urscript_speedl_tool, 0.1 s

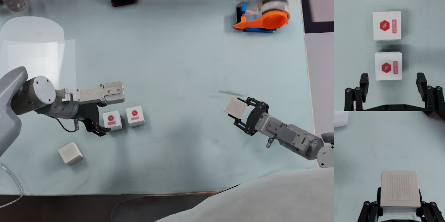R 187 881 252, -71 41 57, 46 -34 82, 38. L -165 889 235, 41 91 7, 19 -1 -98, 63. Camera 985, 0 96 27, 100 0 0

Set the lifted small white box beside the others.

speedl(in_tool([0.115, -0.038, 0.065, -0.14, 0.19, -0.67]), a=5) # right
rq_move(255) # right
speedl(in_tool([0.065, 0.001, -0.078, -0.08, -0.05, 0.17]), a=5) # left
rq_move(24) # left
